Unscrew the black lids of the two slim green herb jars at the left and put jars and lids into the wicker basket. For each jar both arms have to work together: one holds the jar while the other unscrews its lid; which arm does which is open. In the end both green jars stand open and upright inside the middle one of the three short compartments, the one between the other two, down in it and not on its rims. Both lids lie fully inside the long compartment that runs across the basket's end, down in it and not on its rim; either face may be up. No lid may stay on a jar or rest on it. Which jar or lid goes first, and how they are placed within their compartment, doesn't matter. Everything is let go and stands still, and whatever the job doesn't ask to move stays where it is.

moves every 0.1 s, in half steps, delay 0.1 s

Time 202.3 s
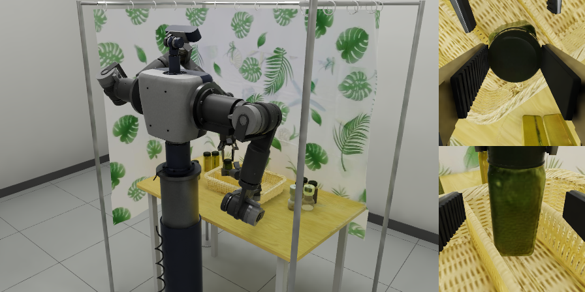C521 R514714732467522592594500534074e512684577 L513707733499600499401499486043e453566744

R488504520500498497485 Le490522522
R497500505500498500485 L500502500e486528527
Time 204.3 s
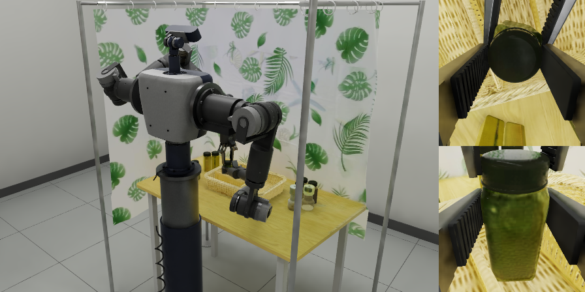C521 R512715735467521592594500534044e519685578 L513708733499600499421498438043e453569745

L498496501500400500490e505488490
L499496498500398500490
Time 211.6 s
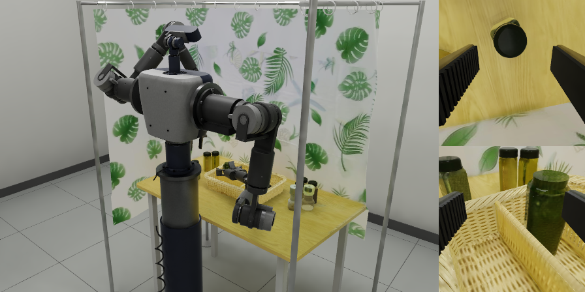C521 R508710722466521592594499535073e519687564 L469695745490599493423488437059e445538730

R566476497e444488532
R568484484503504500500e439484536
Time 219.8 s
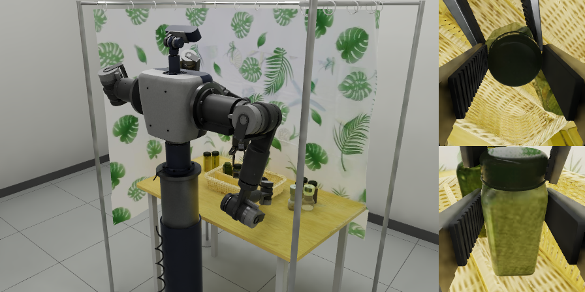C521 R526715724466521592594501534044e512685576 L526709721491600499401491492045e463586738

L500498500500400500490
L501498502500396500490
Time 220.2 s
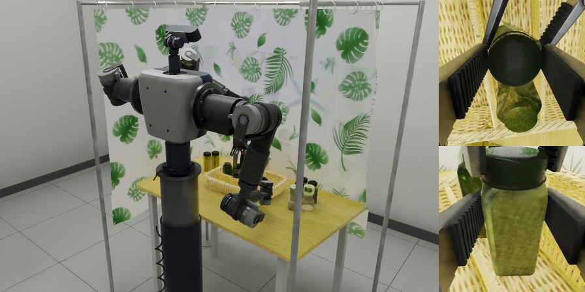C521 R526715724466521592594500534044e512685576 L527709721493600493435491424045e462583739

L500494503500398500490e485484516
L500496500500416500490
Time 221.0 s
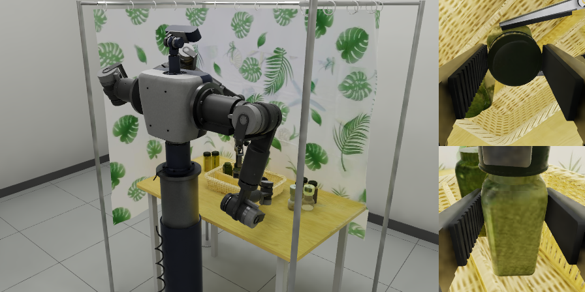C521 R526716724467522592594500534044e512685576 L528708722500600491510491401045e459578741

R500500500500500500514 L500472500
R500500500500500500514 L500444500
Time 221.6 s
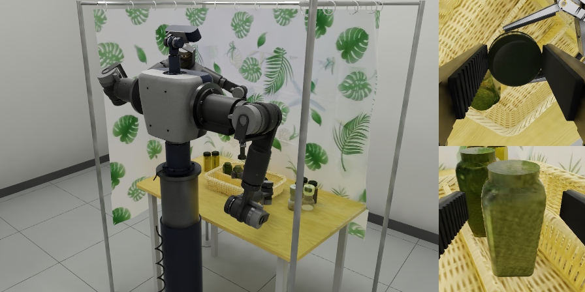C521 R526715723466522592594500535072e515686573 L535695723504600491495491401045e459575741

R507480431500496500500 L593500468499556472490
R487482429497490500500e531510426 L581506441502560469490
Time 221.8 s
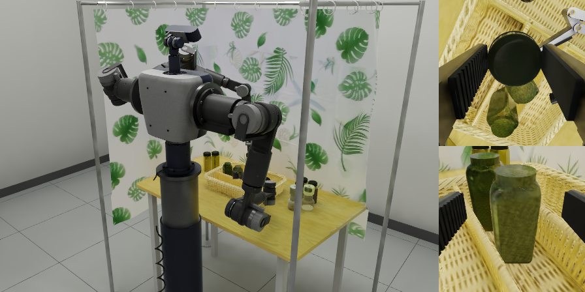C521 R528713716465522591593500536073e516687568 L546694722512599489474493404045e460579741

R435488445497478500500e537508448 L560524428504556473490
R387492460499466498500 L543538424506550476490
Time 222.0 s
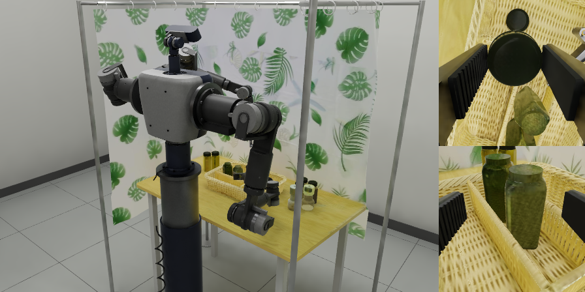C521 R525711710461523589592500540073e518688562 L554694716521597487453499412045e461582740

R371490466501462502500 L514560433504530486490e517516480
R371488466505462503500 L491574447502514496490e516518481
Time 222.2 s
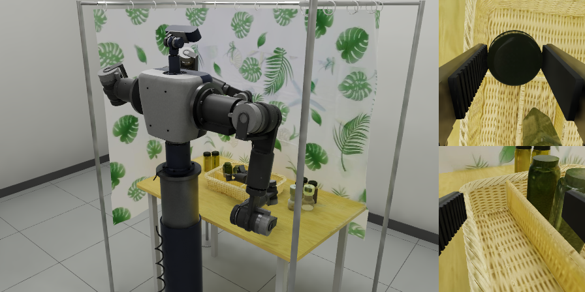C521 R512710705449523583585500552073e520688560 L559699708527595485439505421045e462585739

R392492472505470506500 L479578460502506499490
R417494479505478506500 L473580460
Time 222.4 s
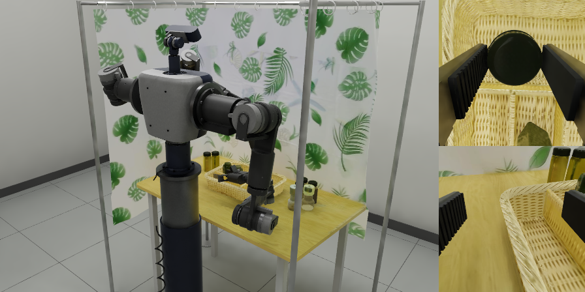C521 R499709702438521576577499563073e521688561 L558706703528595485436506423045e464587737

R457498489503488503500 L477578470
R486498499 L483578477
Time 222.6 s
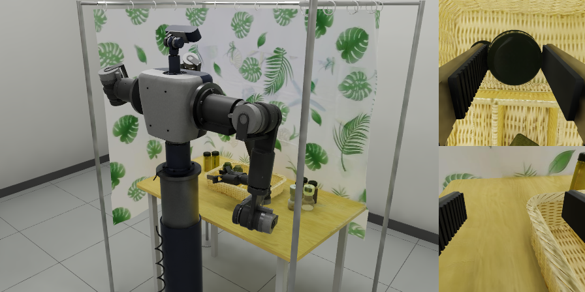C521 R492709700432519571572499569073e521688562 L555715700528595485436506423045e465591736

R497500500 L490566488e500566500
L494560492e494570505
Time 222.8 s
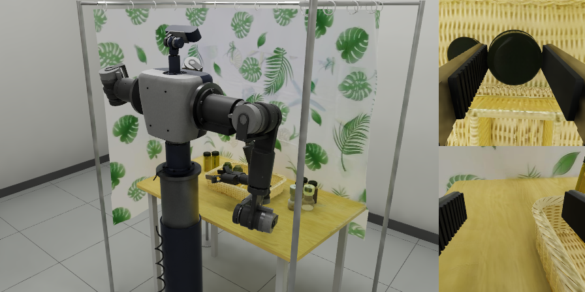C521 R491709700432519571572499570073e521688562 L554722698528595485435507424045e466596735

L496538493498500501514
L496518495500500500511
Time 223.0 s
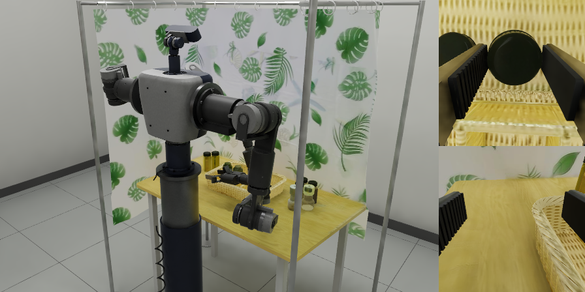C521 R491708700432518571572499569073e521688562 L553728697527595485436506424045e465602735

L500506500500500500509
Le494516505
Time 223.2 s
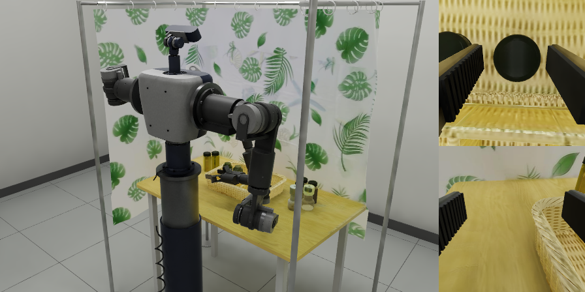C521 R490708700432518571572499569073e522688562 L554729697528595485436506424052e465603735

Le495514507
hold
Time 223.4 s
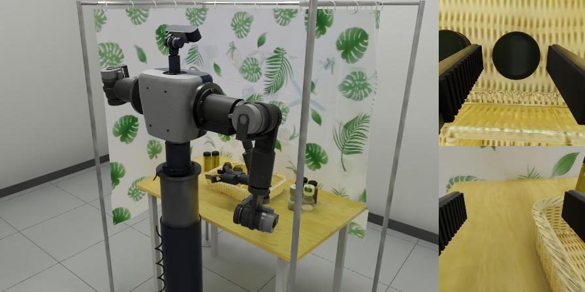C521 R490708700432518571572499569073e522688562 L553729697527595485435507424053e465605735

hold
hold
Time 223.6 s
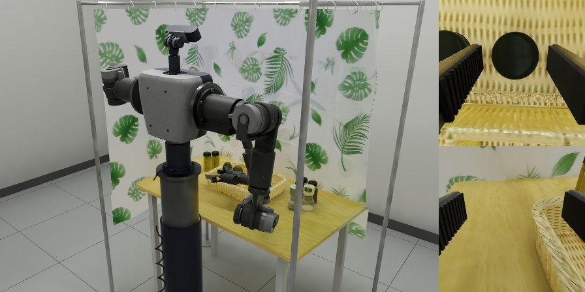C521 R490708700432518571572499569073e522688562 L553729697527595485435506424053e465605735

hold
L497462503
L497424505
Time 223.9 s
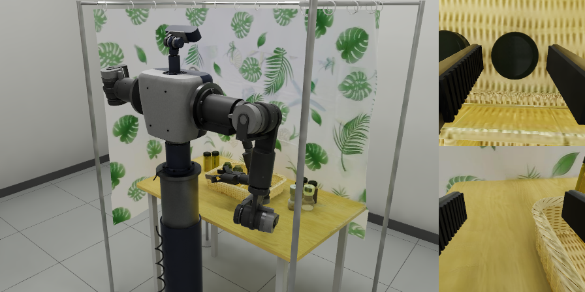C521 R490708700432518571572499569073e522688562 L553728697527595485435506424053e465604736

L513396531502500499506
L527386550502500499506
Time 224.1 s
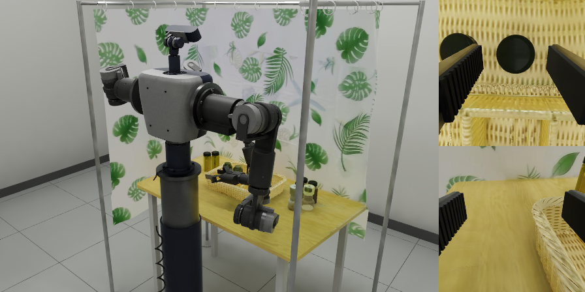C521 R490708700432518571572499569073e522688562 L553720698526595484435506424053e464598738

L533402551500498497507
L533418545500498497505
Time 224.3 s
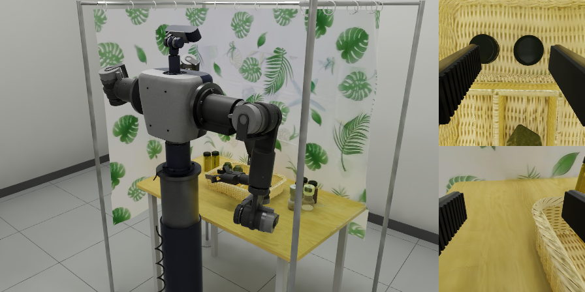C521 R490708700432518571572499569073e522688562 L555709703526595485435506424056e462592740

L519456526e500470497
L508488506e503482495
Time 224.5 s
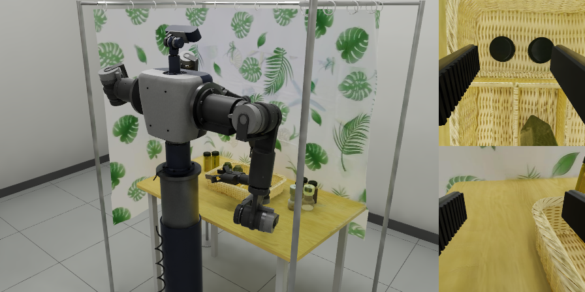C521 R490708700432518571572500569073e522688562 L558702707527595485436506424058e462589740

hold
hold
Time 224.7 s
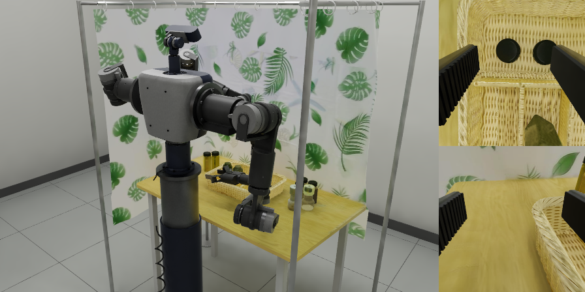C521 R490708700432518571572500569073e522688562 L559700708528595485436506424058e462587740

hold
hold
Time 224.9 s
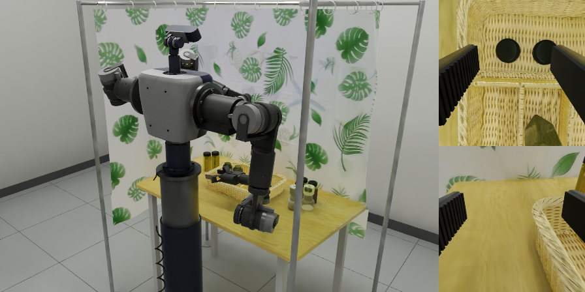C521 R490708700432518571572500569073e522688562 L559700708528595485436506424058e462587740

hold
hold
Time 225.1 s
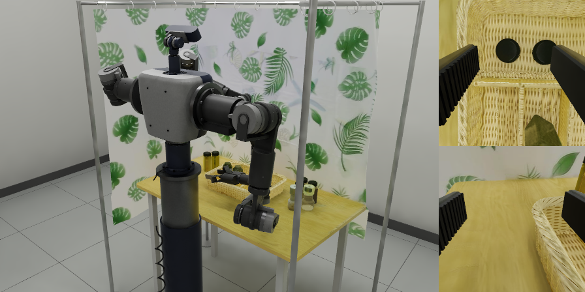C521 R490708700432518571572500569073e522688562 L559700708528595485436506424058e462587740

hold
hold
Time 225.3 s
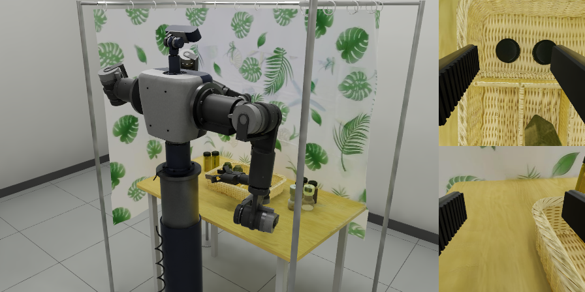C521 R490708700432518571572500569073e522688562 L559700708528595485436506424058e462587740

hold
hold
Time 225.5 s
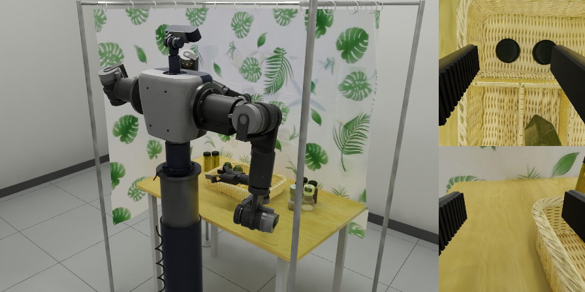C521 R490708700432518571572500569073e522688562 L559700708528595485436506424058e462587740

hold
hold
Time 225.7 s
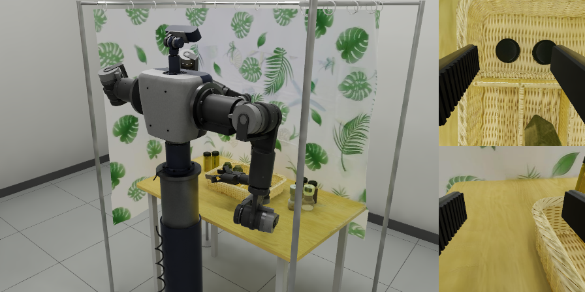C521 R490708700432518571572500569073e522688562 L559700708528595485436506424058e462587740

hold
hold
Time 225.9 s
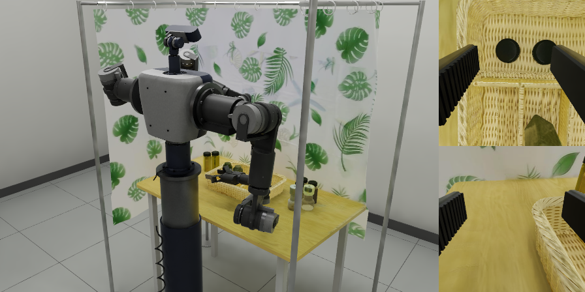C521 R490708700432518571572500569073e522688562 L559700708528595485436506424058e462587740

done
